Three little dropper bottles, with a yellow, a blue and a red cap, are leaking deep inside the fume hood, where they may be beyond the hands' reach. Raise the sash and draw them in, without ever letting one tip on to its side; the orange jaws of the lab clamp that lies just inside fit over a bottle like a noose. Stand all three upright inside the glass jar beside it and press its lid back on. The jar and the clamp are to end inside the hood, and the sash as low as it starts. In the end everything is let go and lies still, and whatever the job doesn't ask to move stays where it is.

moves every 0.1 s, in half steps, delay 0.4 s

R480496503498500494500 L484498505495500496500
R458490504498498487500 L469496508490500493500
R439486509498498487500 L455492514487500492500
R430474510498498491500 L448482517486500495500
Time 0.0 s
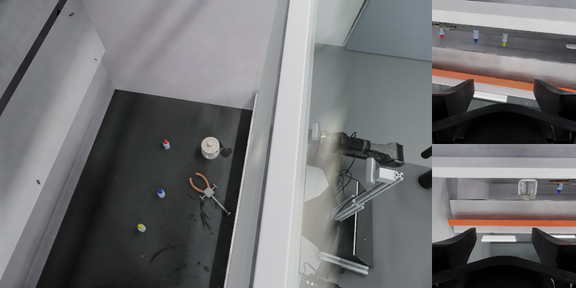C565 R581800396402505518482497402086 L544799262407510534468516407086

R421478515498500494500 L442476519486502498500
R415486517498500494500 L436470521487502502500
R413502521500502493500 L431474525488504504500
R412512523500502493500 L429482526488504504500
R433496531505508496500 L436466511490496507500
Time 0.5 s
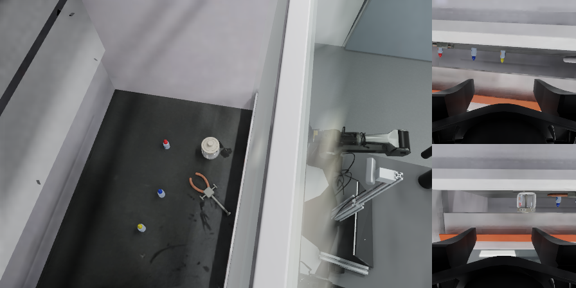C565 R572803397403520517482497402086 L538805264409525532470512405086

R451472534510514500500 L441450492493486510500
R467462530512516499500 L450446483496482508500
R474466522508516494500 L457450482498480504500
R478480507503510488500 L464460492499484498500
R480486493499504486500 L472470499498488494500
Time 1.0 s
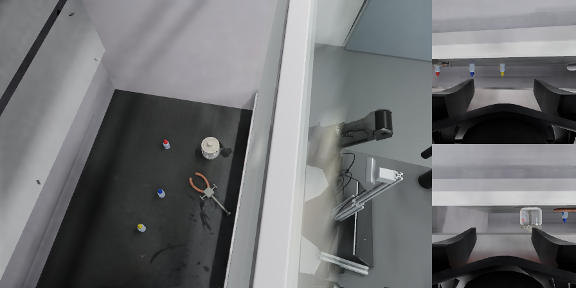C565 R558809401408533518479497402086 L527809267411536529470503405086

R478488474496496485500 L477476510500494490500
R477488460494490485500 L483480520500500487500
R474486442490482487500 L488480537502506486500
R473484428487476490500 L492484549505510484500
R478482441491478494500 L495482546506512491500
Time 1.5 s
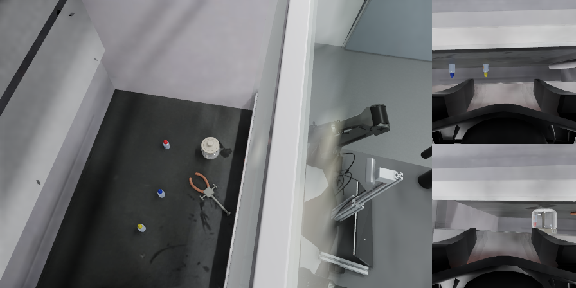C565 R553807404413540528469500405086 L521806263409539516484501401086

R485482456494482499500 L497478540506512498500
R489482468497484502500 L496474535505514504500
R488480471498486504500 L494470532504514505500
R488480471498486504500 L494470532505514506500
R488480471498486504500 L492470533506514505500
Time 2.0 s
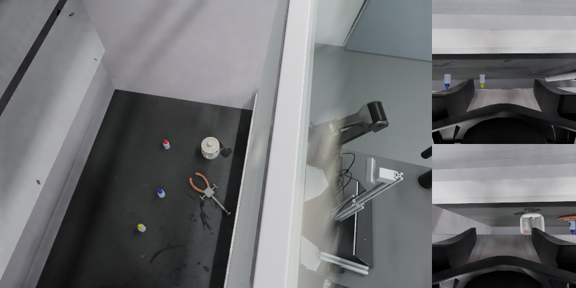C565 R550807397416550522473497404086 L519808264414550512488502401086

R490484477498488504500 L496476528505512504500
R495488484500490503500 L498484521504508502500
R497492490500494503500 L500490510
R498492494 L501494504
R499494498 L502496503
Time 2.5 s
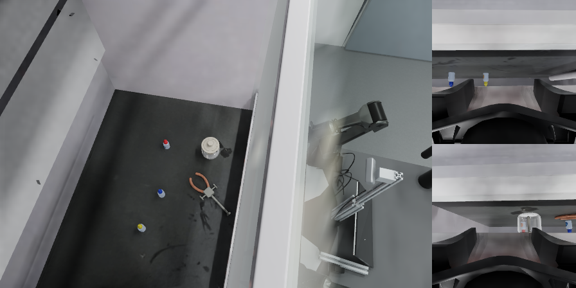C565 R549806395416550519476496403086 L518806267414549515484503401086

hold
hold
hold
hold
hold
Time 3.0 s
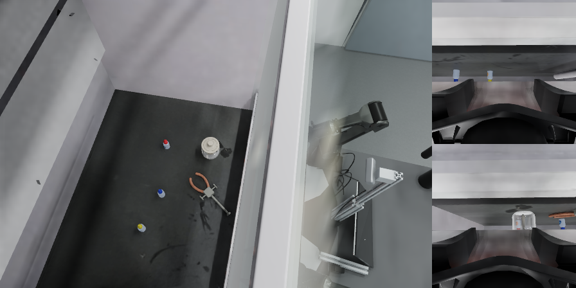C565 R549804394414549516479495402086 L518804268414548518482504402086

R500490500500500503500 L500490500501500504500
R500480500500500507500 L500478500502500509500
R497472502502500509500 L494472499503500510500
R494470505503502508500 L489468496500498510500
R490468507504502509500 L486466495500496510500
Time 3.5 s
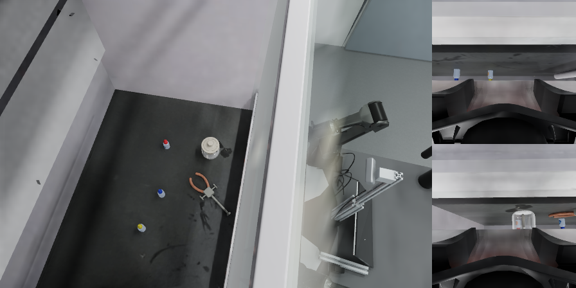C565 R549804394414549516480495402086 L519804268414548518482505402086

R489462508503504510500 L485464494498496511500
R486452511504506515500 L484456492499494516500
R484442512505506516500 L481446492500494517500
R485432514504506519500 L481436492500494520500
R487422512507506522500 L483426490502494523500
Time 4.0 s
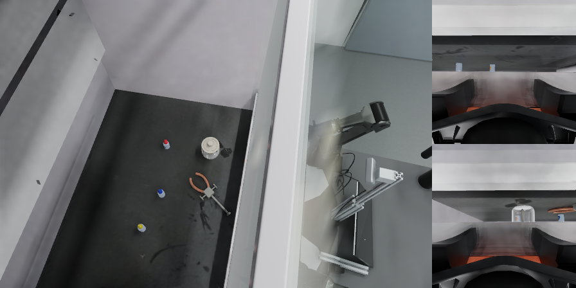C565 R548802394413546515480496402086 L518801269413545520480505402086

R487412512506506525500 L483414490502494526500
R487400512507506530500 L484404489503494530500
R488386514508506534500 L484388489504494535500
R486372515508506537500 L483374488504494539500
R486352518510506543500 L480356487505492544500
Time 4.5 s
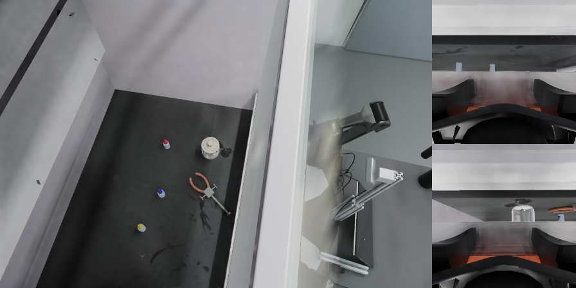C565 R549801393413546516480496402086 L519801269413544520480505402086

R483356518510506540500 L478360487504492542500
R483338518511508544500 L479342486505492546500
R482344519511508544500 L478346487505492544500
R482352519511508542500 L476354485504492542500
R483328520510508547500 L478330484506492548500
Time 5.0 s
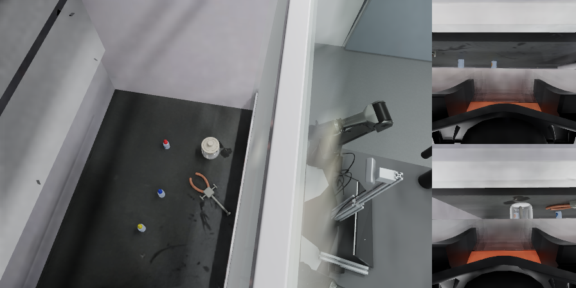C565 R550800392411544515481495402086 L520799269412542521479506402086

R483336520511508544500 L478338484505490546500
R483346520511508542500 L479348486504490542500
R484356519509508538500 L478358484504490539500
R486334518511508544500 L481336484505492546500
R486342518511508542500 L481344484505492544500
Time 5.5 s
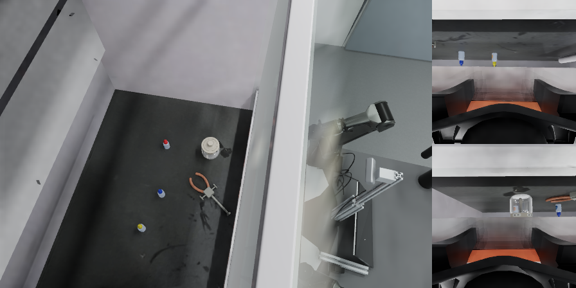C565 R550795392409539515482495402086 L521794269410537522478506403086

R487352520510508540500 L481352484506492541500
R487358520509508538500 L481360484504492539500
R489334518510508543500 L484336485505492544500
R489340516508506541500 L485342484505492544500
R490350517509506538500 L485350484506492541500
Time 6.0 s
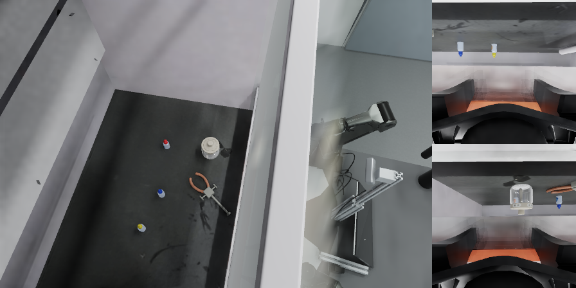C565 R550790392407533515482495402086 L520789269408531522478506403086

R490356517509508538500 L487358482504490539500
R492332516510508543500 L490334483505490544500
R493340518508508541500 L488340481505490544500
R495350516509506538500 L490350480504492539500
R498328517511506544500 L493328480506492545500
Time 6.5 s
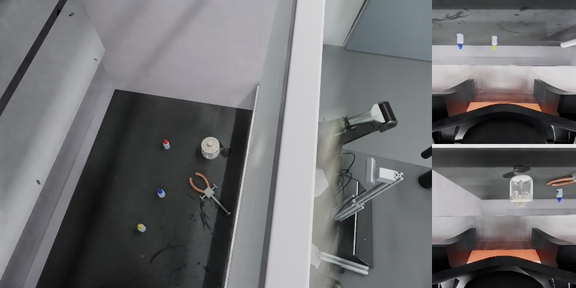C565 R550785392406529515483495402086 L520784270407527523478506403086

R498338517508506541500 L494338482505492544500
R498350517509508538500 L494352482504492539500
R502328516510508543500 L496332478505492544500
R503340518508508541500 L496342478506492541500
R503354518508506537500 L498356481506492538500
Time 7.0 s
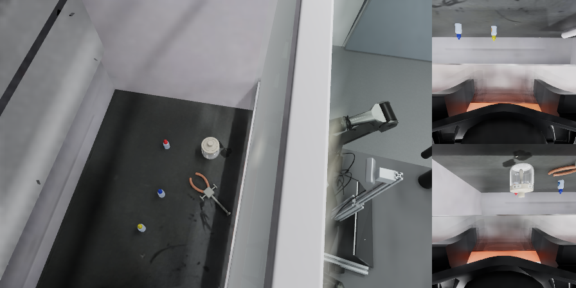C565 R549780392404524516483495402086 L520778270405522523478505403086

R508336517508506541500 L500338480506492541500
R508348517509506538500 L502350479506492538500
R510332517510508543500 L502334476507492542500
R512344516509508538500 L503346478504492539500
R513358518506508535500 L504360479505492536500
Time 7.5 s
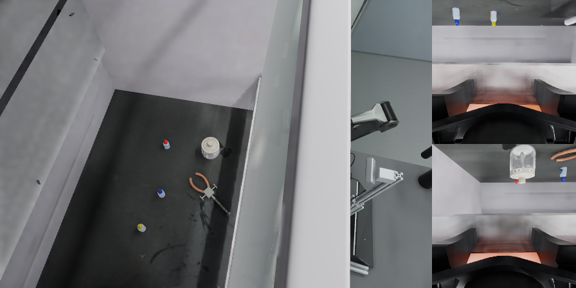C565 R548772392403517516483495402086 L519770270404515523477505403086

R518342517509506538500 L508344477506492541500
R518354517508506537500 L508358477505492536500
R519340516509506538500 L512344476506492538500
R519352516508506537500 L512356476505492536500
R524338515507508540500 L514342475506492541500
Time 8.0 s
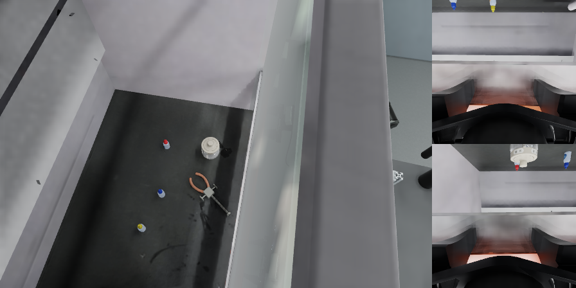C565 R548764392402510516483496402086 L519761270403508523477505403086

R524352515508506537500 L514354475505492536500
R526338515507506540500 L518340474507492540500
R526352515508506537500 L518356474505492536500
R529340516507506540500 L521342474506492538500
R528354514506506535500 L521358474506492535500
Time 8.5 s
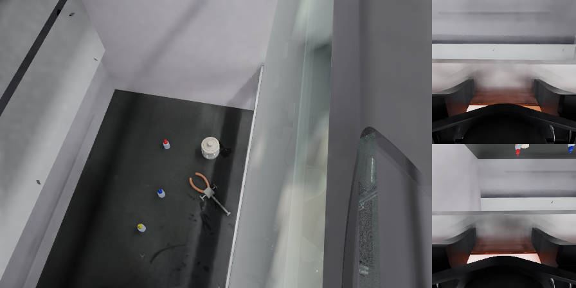C565 R547755392401503516484496401086 L519753270403501523477505403086

R531342514508506537500 L524346472506492538500
R531358514508506534500 L522362473506492535500
R532346513508506537500 L524350472506494538500
R535332514507506540500 L527334472507494540500
R535350514508506537500 L528352474506494535500
